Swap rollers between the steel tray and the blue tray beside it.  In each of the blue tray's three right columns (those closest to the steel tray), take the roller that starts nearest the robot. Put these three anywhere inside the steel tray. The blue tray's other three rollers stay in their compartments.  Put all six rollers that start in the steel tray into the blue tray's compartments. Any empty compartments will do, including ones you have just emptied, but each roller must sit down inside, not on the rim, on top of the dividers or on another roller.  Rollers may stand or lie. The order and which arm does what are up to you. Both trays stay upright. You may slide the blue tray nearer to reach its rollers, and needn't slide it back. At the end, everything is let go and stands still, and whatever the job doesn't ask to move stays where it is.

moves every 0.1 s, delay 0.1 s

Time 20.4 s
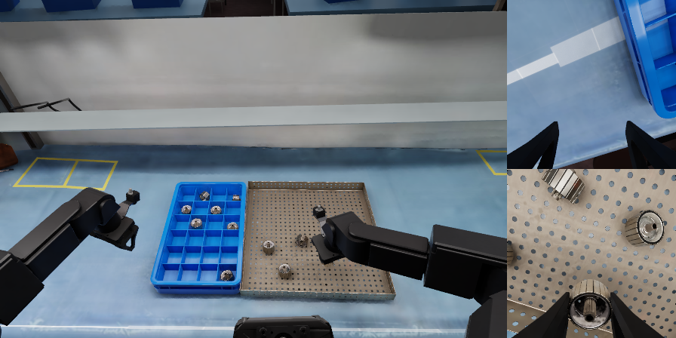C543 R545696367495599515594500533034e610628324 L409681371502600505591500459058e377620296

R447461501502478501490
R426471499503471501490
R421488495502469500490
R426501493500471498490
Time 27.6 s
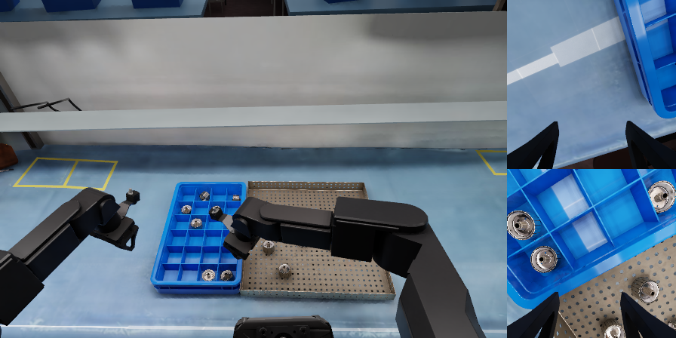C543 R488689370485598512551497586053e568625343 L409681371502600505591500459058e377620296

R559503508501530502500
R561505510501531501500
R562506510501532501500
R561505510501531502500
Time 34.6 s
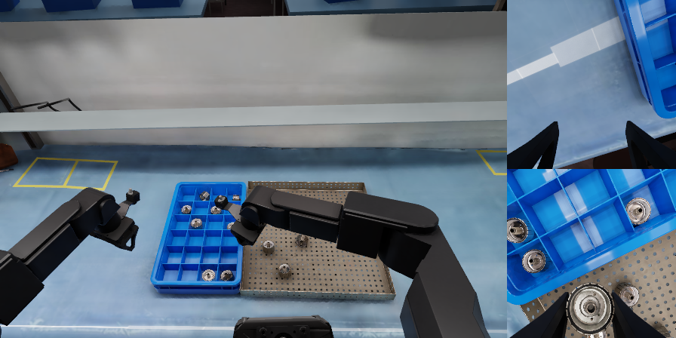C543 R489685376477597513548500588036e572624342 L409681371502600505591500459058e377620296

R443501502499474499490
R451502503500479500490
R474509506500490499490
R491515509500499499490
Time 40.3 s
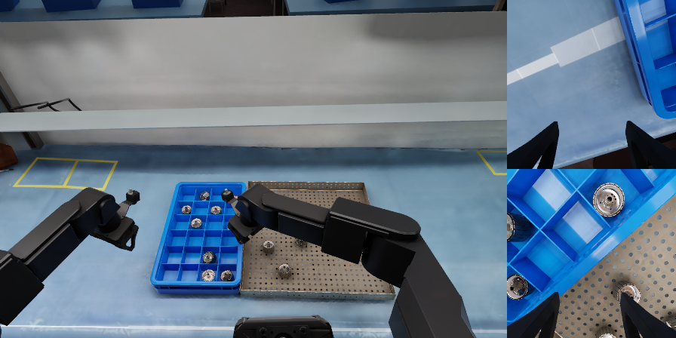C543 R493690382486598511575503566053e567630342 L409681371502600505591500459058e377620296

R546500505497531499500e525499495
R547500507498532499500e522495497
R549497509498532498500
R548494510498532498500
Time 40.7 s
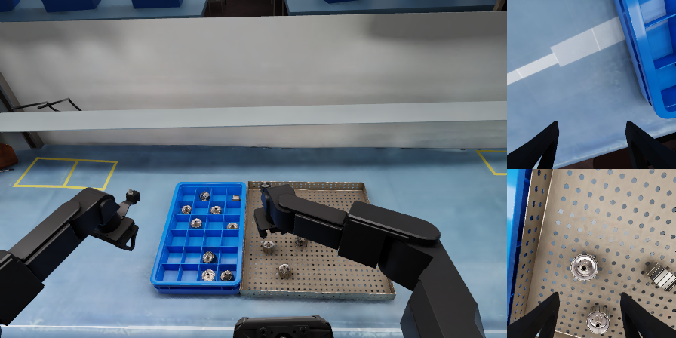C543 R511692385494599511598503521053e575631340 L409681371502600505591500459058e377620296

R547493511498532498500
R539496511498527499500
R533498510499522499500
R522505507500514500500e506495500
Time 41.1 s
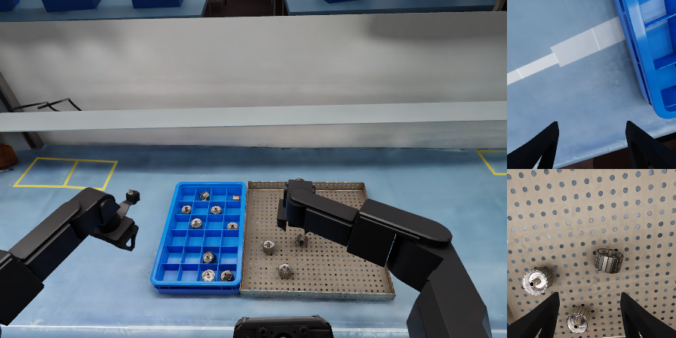C543 R526691387502600509598500481053e580631339 L409681371502600505591500459058e377620296

R512511504500506501500e504498499
R510511505
R507514504
R505514500
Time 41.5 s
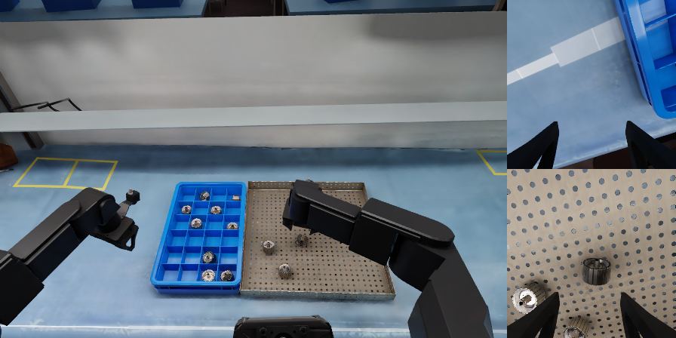C543 R530695389502600509596501473053e580631339 L409681371502600505591500459058e377620296

R504511498
R502503501
R501499502
hold
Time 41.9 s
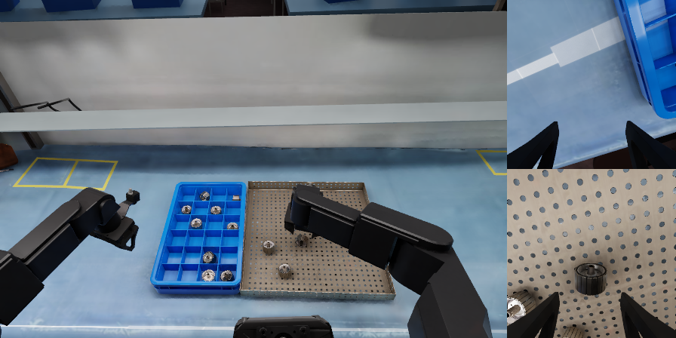C543 R531698389502600508596500472053e580633338 L409681371502600505591500459058e377620296

hold
hold
hold
hold
hold
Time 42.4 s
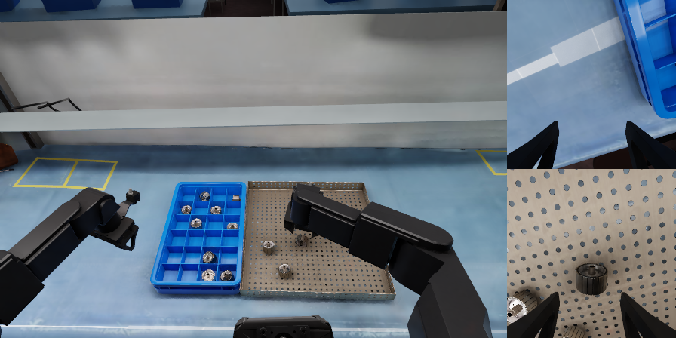C543 R531698389502600508596501472053e580633338 L409681371502600505591500459058e377620296

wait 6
R500508500500503500500
R500516499500507500500
R498525497499506500500
R494528496499504500500
R496519498
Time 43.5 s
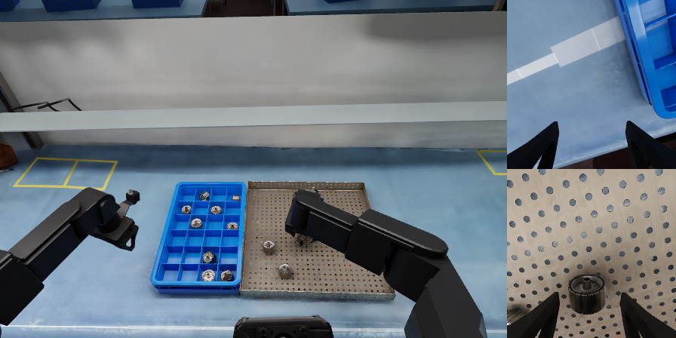C543 R532705389503600509594500465053e579638337 L409681371502600505591500459058e377620296

R497511499
R499502502
R498500501
R496500500
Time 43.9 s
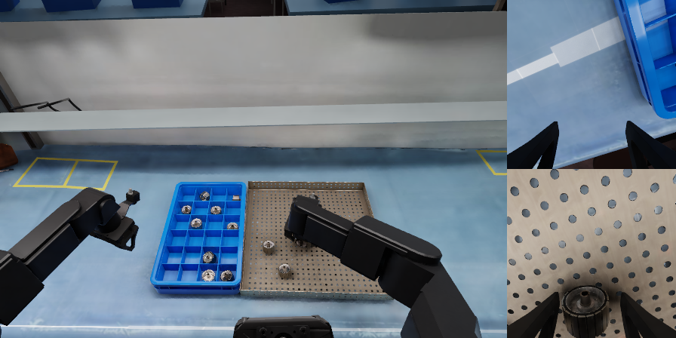C543 R532709389503600508593500463053e577641336 L409681371502600505591500459058e377620296

R496500500
R496500500500499500460
R496499500500499500460
R498499500500499500462
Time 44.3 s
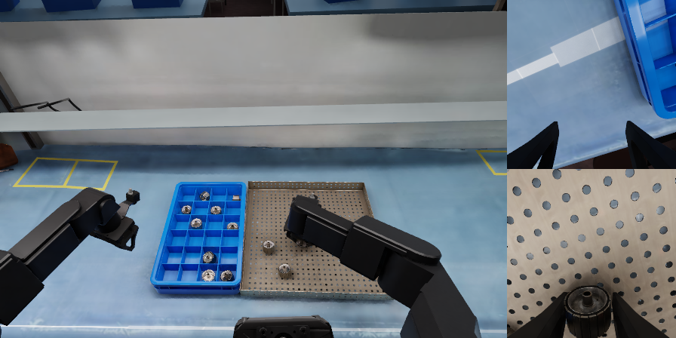C543 R531709389503600508593500463037e577641336 L409681371502600505591500459058e377620296

R499500500500500500466
R500499500500500500466
R500500500499500500466
R500495500
R500490501
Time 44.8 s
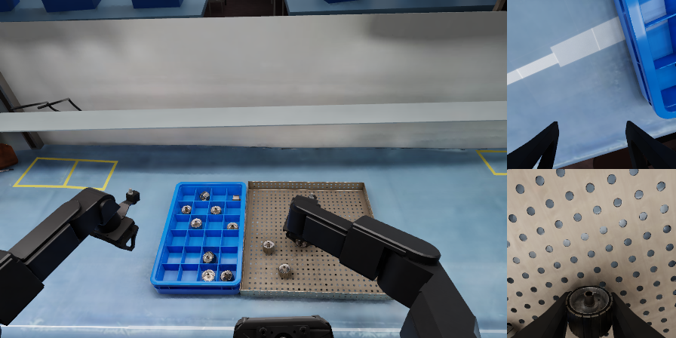C543 R531709389503600508593500463035e577641336 L409681371502600505591500459058e377620296

R500476501
R501462504
R500463507503498501490
R503474506503499500490
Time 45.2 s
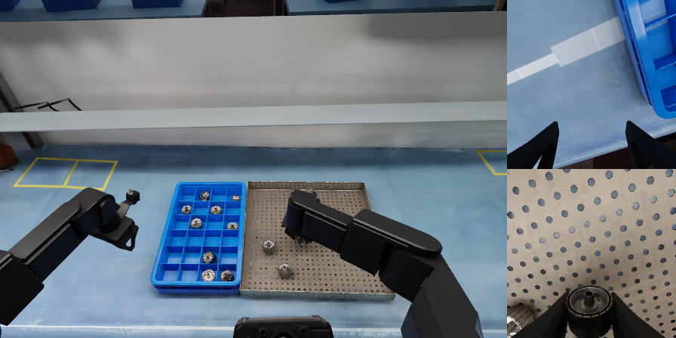C543 R530701388503600507593500463035e577637338 L409681371502600505591500459058e377620296

R505491500
R503497499
R503497500
R503497500
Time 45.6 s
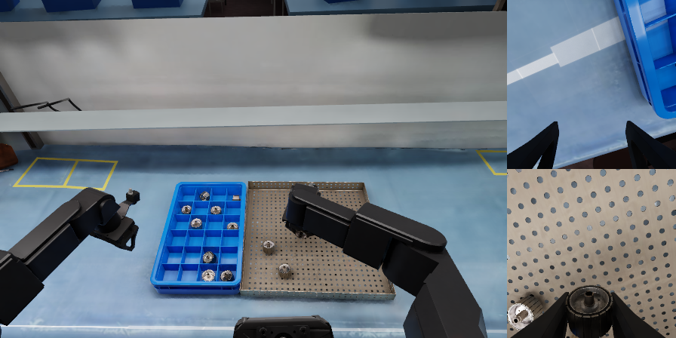C543 R530698389503600508593500463035e578634339 L409681371502600505591500459058e377620296

R503497500
R503497501
R502497502
R500497501
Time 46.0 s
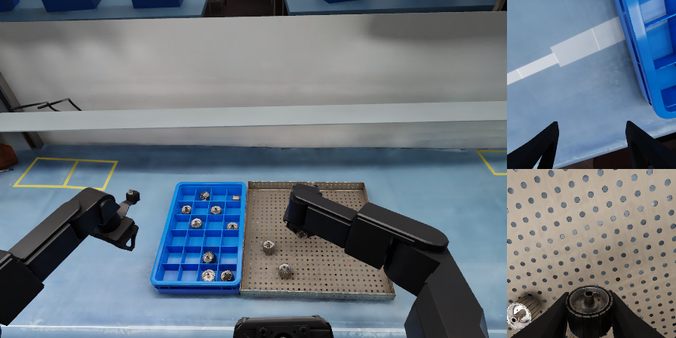C543 R531698389503600508593500463035e579634338 L409681371502600505591500459058e377620296

hold
hold
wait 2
R498494500500498500490
R495487499500495500490
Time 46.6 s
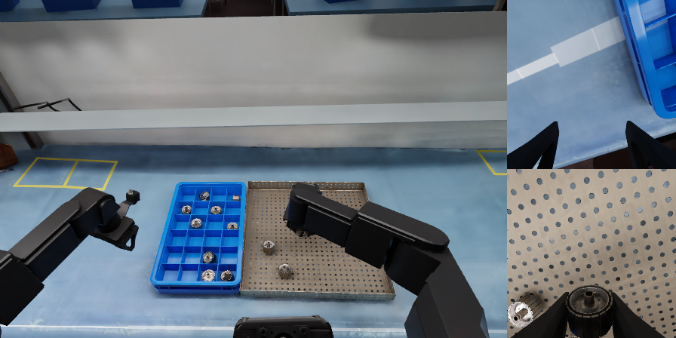C543 R531697389503600508593500463035e579633339 L409681371502600505591500459058e377620296

R484474498501484500490
R474465496501475500490
R467473494502469500490
R464487492501466500490
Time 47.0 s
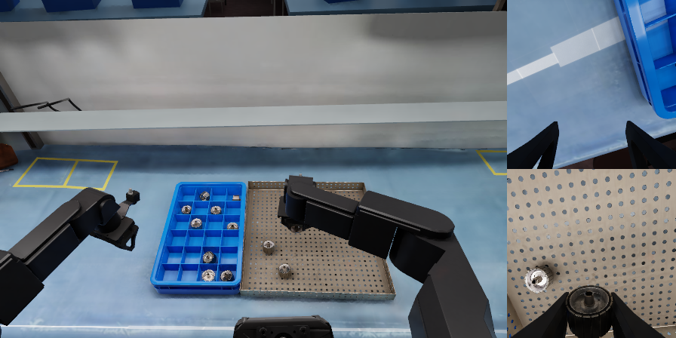C543 R524687388501600508599500489035e579625341 L409681371502600505591500459058e377620296

R464501488499466500490e488485506
R463504488500466500490e484485506
R461497492502465499490
R459497491502465500490
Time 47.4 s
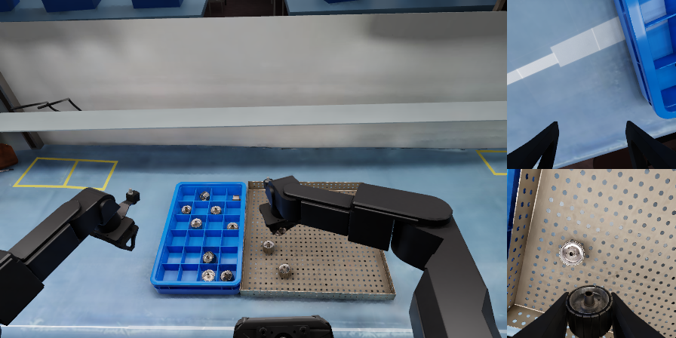C543 R513687384497600506595501532035e577619342 L409681371502600505591500459058e377620296

R461500492501466499490
R463501493501467499490
R464499497502469499490
R464499497502469499490
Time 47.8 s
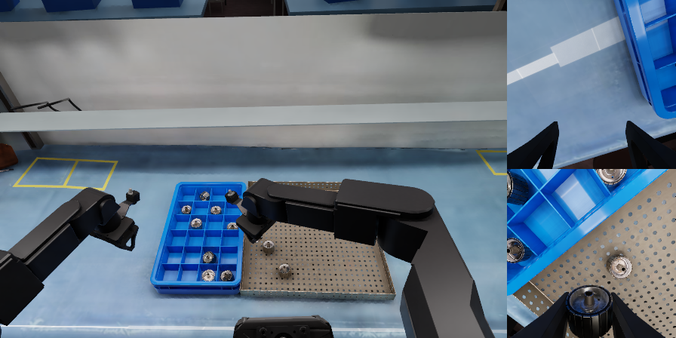C543 R495686377493600503560502580035e567615344 L409681371502600505591500459058e377620296

R463500497502468500490
R464500497501468500490
R471501500501475499490e462491501
R476502503502481499490
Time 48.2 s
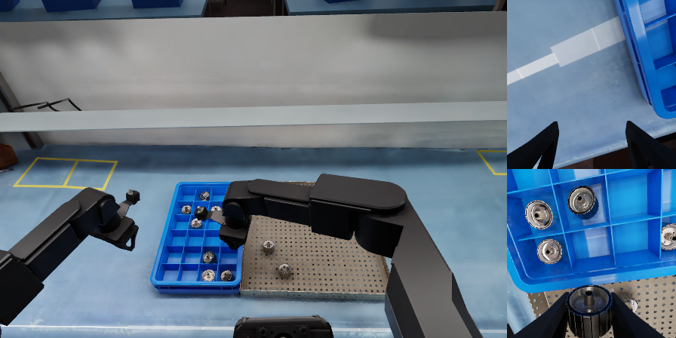C543 R482686373491600499515502599035e555612345 L409681371502600505591500459058e377620296

R487508504502490499490
R494514505
R499520501
R500524498
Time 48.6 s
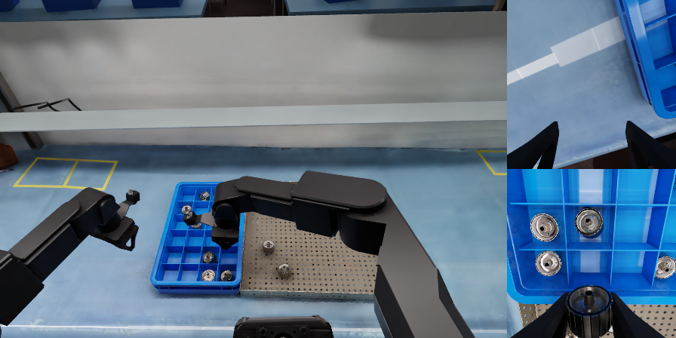C543 R477687374491600500501500600035e547611345 L409681371502600505591500459058e377620296

R498520495
R496513496
R494507498
R495506497
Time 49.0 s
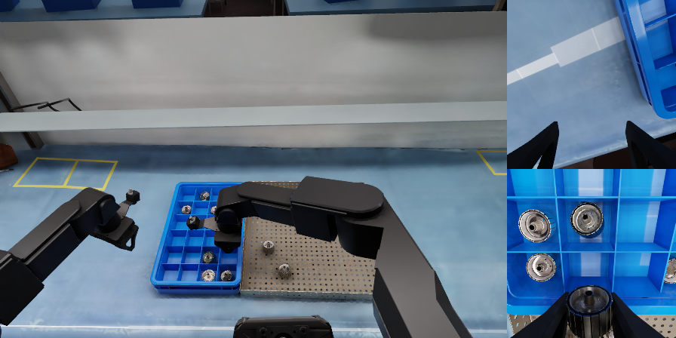C543 R478692375491600500502500600035e547614345 L409681371502600505591500459058e377620296

R496506497
R496506496
R496506496
R496506496
R496505496
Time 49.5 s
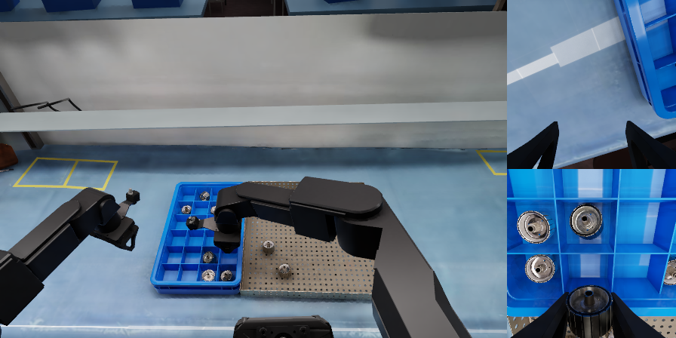C543 R477692375491600500502500600035e546614345 L409681371502600505591500459058e377620296

R498502499
hold
hold
hold
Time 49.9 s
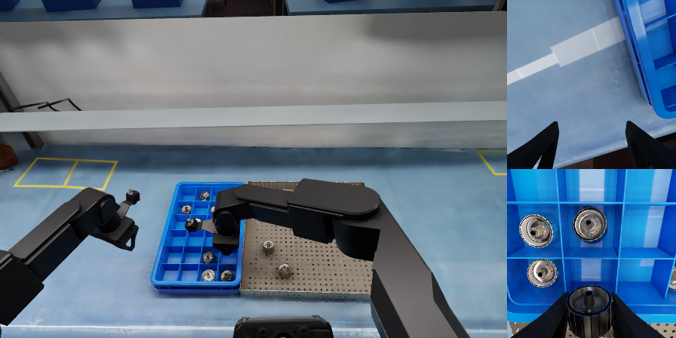C543 R477693374491600500502500600035e545615345 L409681371502600505591500459058e377620296

hold
R500505500
R500510500
R500518499
R499522498
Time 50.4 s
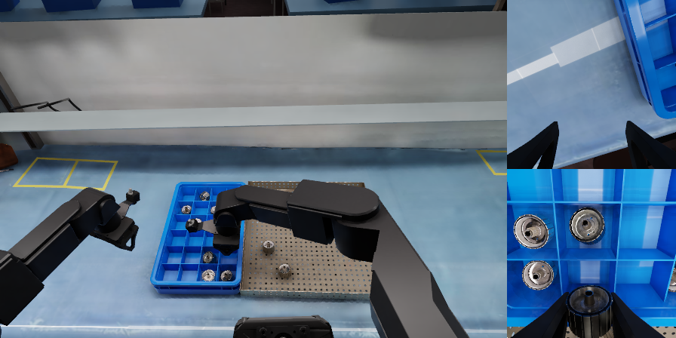C543 R477696375491600500502500600035e545616344 L409681371502600505591500459058e377620296

R498523498
R497522499
R498516500
R500512500e497513497
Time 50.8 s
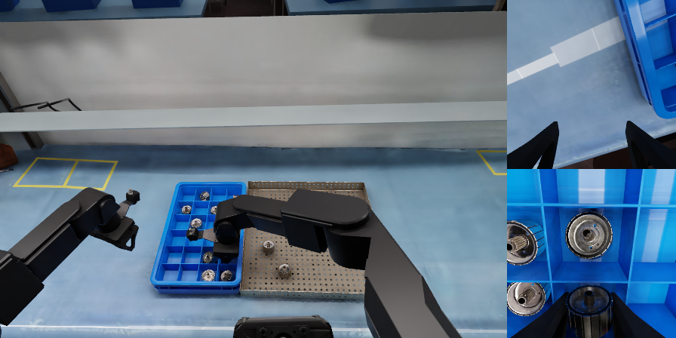C543 R476703374491600500501500600035e542620343 L409681371502600505591500459058e377620296

R501505501e501509499
R498502499
R499498501
R499497501
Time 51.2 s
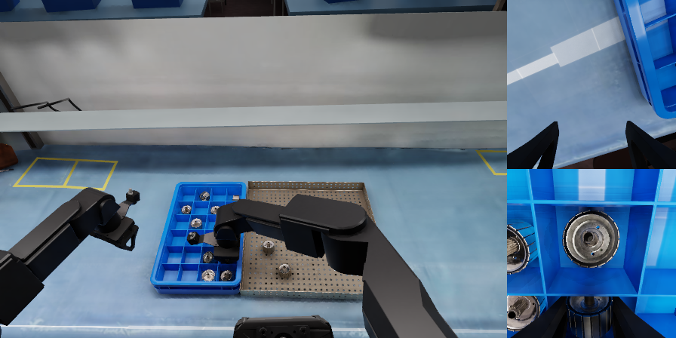C543 R476707374492600500501500600035e541624343 L409681371502600505591500459058e377620296

R498497501
R498497500
R499498501
hold
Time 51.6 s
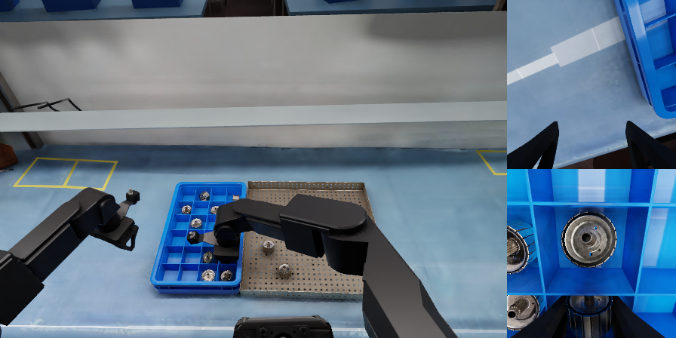C543 R476707374492600500501500600035e541624343 L409681371502600505591500459058e377620296

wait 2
R500499500500499500514
R500500500500499500506
R500500501500500500505
hold
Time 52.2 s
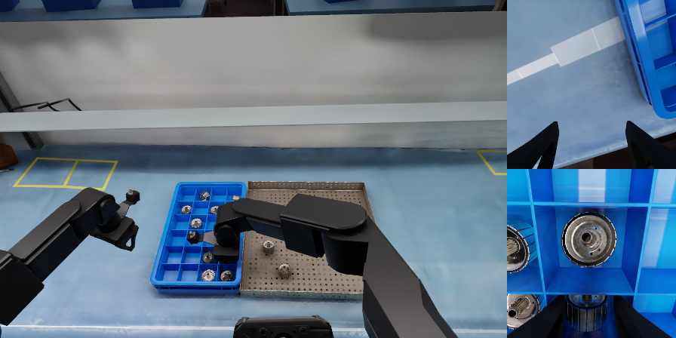C543 R476706374492600500501500600041e541624343 L409681371502600505591500459058e377620296

hold
hold
R500495500
R500490500
R501468500
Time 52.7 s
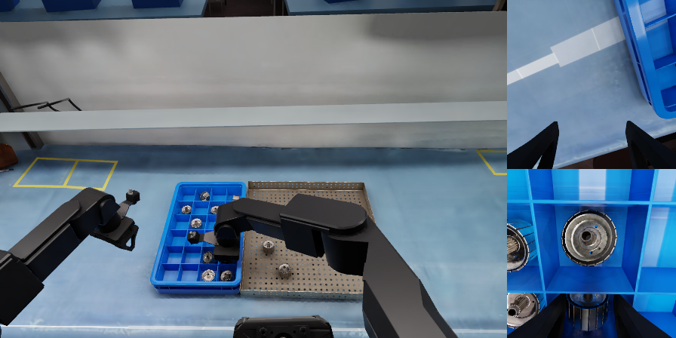C543 R476706374492600499501501600041e542623343 L409681371502600505591500459058e377619296

R502448501501501501500 Le500487504
R519438500503505503500 L503500503e502486507
R535440495503509504500 L502497505500498502500
R557462486502513504520e582487497 L519498519504493499464
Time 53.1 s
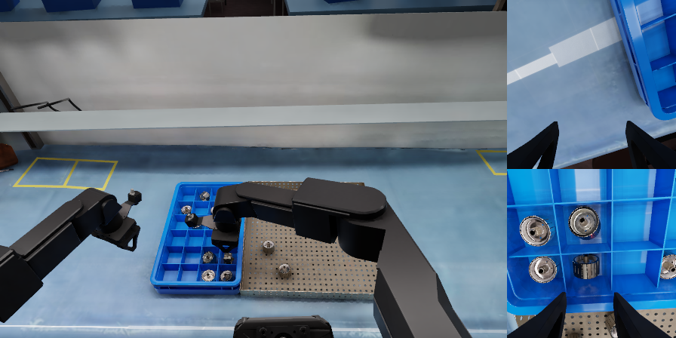C543 R477690375491600501508499600041e548615345 L410682371503600505591499458058e377617298

R565478482503516505520 L535501529505491499464
R568493476502515506511 L555500541507492498478e531504542
R568501474502515506500 L562498547508491497500e537503547
R567504474501517505500 L557499546507489498500
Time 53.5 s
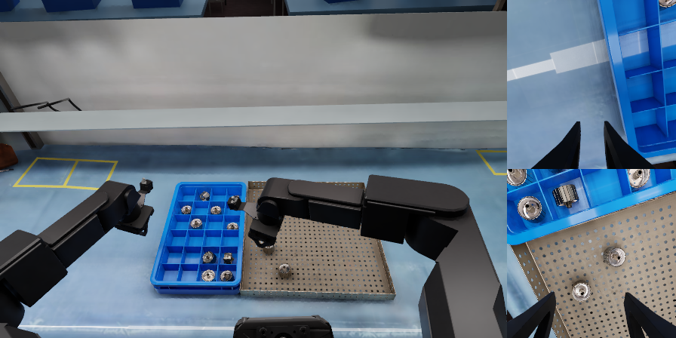C543 R502678373486599509534496594060e581611342 L419682380502599512596502473020e383619306

R567503474501517505500 L555504545507488498500
R566501477502517505500 L551514541507489498500
R568501478502518505500 L547519539507490498500
R569502479503519505500 L529528526503493499500
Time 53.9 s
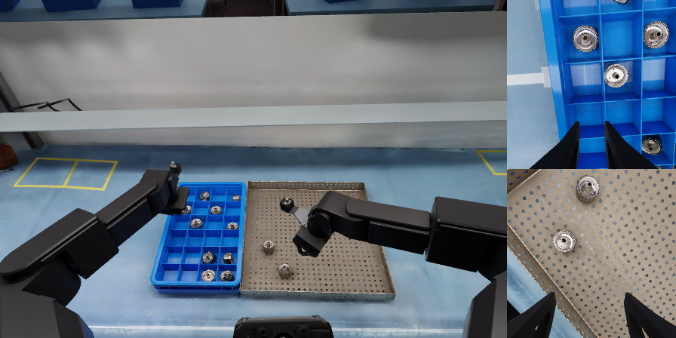C543 R530679367483597517559497581060e608613329 L440683398502597522600500491021e399623322

R569502479503520505500 L517537513500495500500
R563502480502518504500e545505444 L504540502499496500500
R557501481501516504500e537504447 L498536497
R536502487501510503500 L500522498
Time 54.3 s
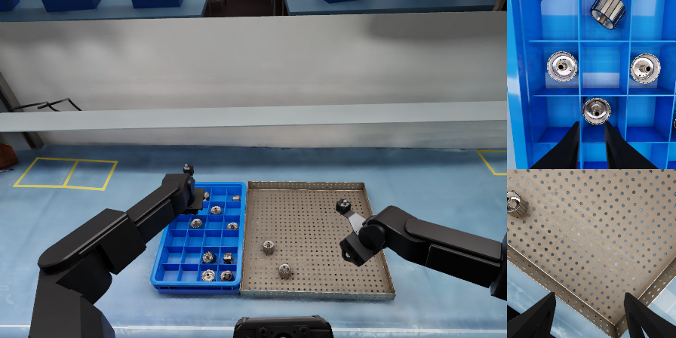C543 R558679362483595526580498560060e629614308 L448692406501596527600499498021e410629329

R521500491500506501500 L505513499
R504499495 L507507500
R499501494 L506506499
R499503495 L505506498
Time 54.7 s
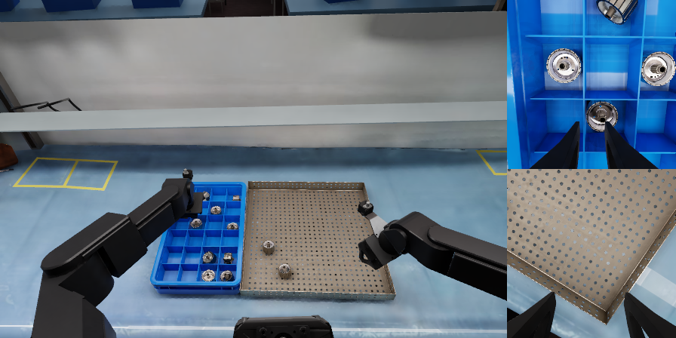C543 R569679360484594530586499551060e635613299 L447697406501596527600500499021e411631328

R499502495 L505506498
R499502495 L505506498
R499502495 L503504498
R500502497 L501502499
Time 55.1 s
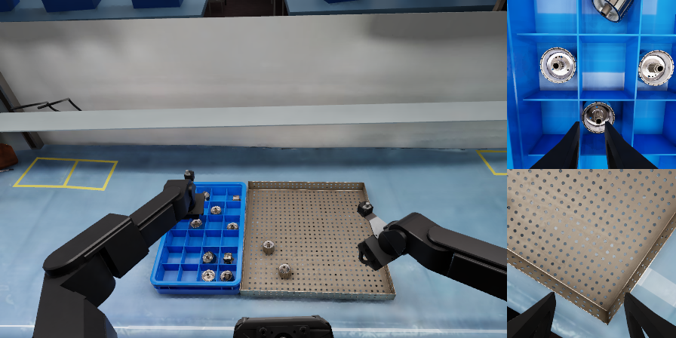C543 R568679359483594529586499551060e635614299 L448698406501596527600499498021e412632328

R501501498
hold
hold
hold
hold
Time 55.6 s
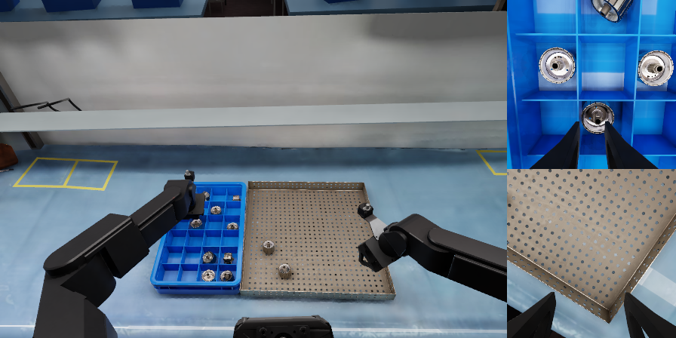C543 R568679358483594529586500551060e635614299 L448698406501596527600499499021e412632328

hold
L502501499
L503501499
L506500499
L507500499
L505502499
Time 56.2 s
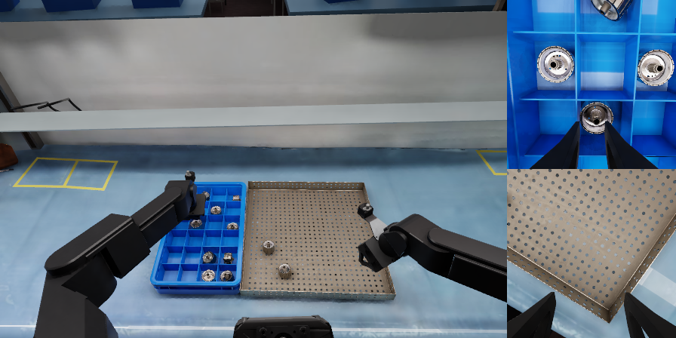C543 R568679358483594529586500551060e635614299 L449698406501596526600500499021e412632329

L503504499
L502506499
L502508500
L501508500
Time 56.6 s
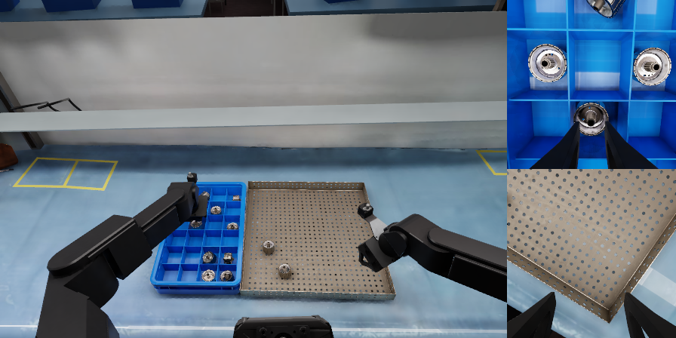C543 R568679358483594529586500551060e635614299 L451700406501596527600499499021e413633329

L498509500
L498507500
L498505500
L500502500
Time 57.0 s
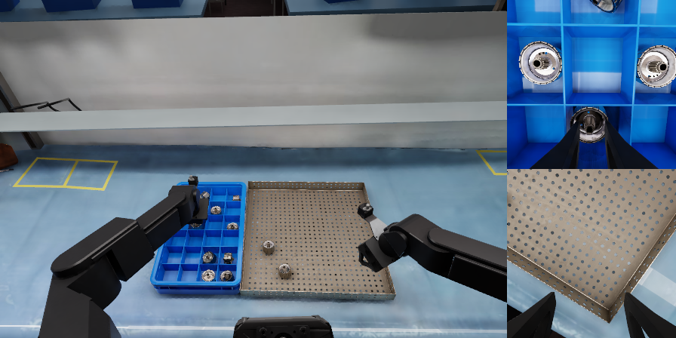C543 R568679358483594529586500551060e635614299 L451703405501596527600499499021e414634329

hold
hold
hold
L499500501500500501478
L499500501500500501478
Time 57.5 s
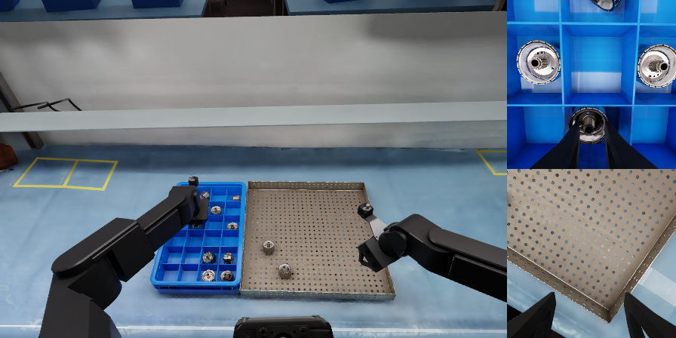C543 R568679358483594529586500551060e635614299 L450703405501596526600499499015e414635329

L501500500500501500491
L500500500500501500494
L500500500500501500494
L500500500500500500494
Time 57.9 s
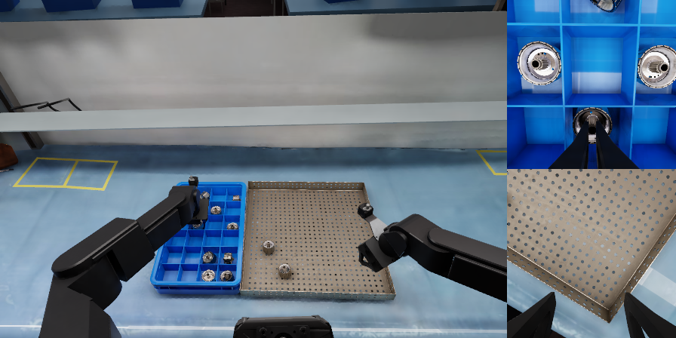C543 R568679358483594529586500551060e635614299 L451703406501596527600499498006e414635329

L501494499
L502488498
L502470499
L503453501
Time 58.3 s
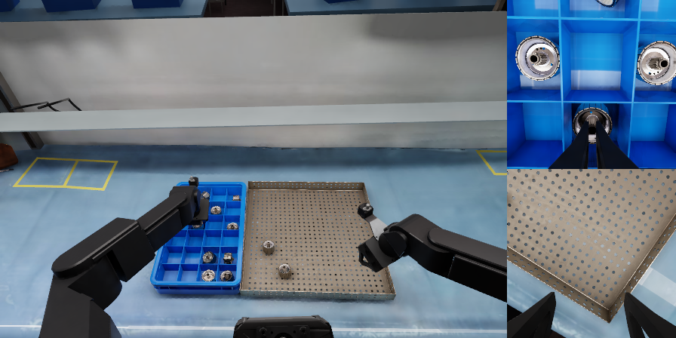C543 R568679358483594529586500551060e635614299 L452703404501597524600499499006e414634329

L499450508504501500494
L495457511505500500494
L494476506
L494486504
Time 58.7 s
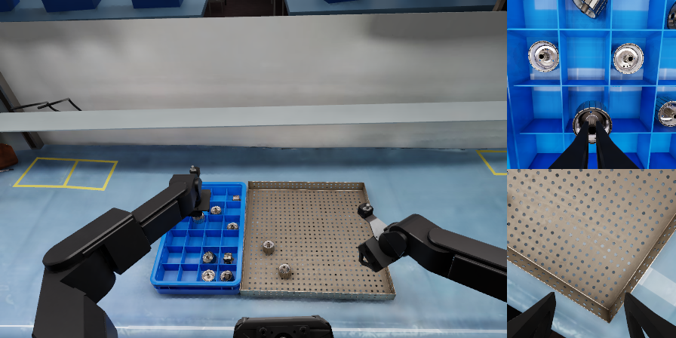C543 R568679358483594529586500551060e635614299 L454692404501597524600499498006e412629329

L493488505
L492488505
L493488505
L494489505
